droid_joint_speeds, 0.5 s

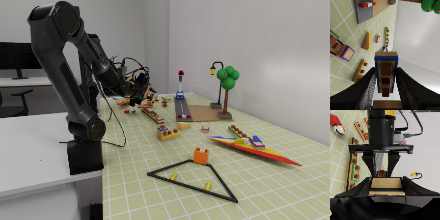R joints 41 72 -17 -16 -41 -62, 241 -45 168, 63 74 -22, 37 -4 93, 63. L joints -46 90 -32 -6 -36 -101, 289 -8 137, 67 -67 -32, 38 -5 92, 31. Camera 32 -842 319, 35 89 -28, 93 -36 1

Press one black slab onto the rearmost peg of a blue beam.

[-0.07, -0.01, -0.03, -0.10, 0.02, 0.06, 0.78, 0.00, 0.01, 0.00, -0.02, 0.01, 0.00, 1.00]
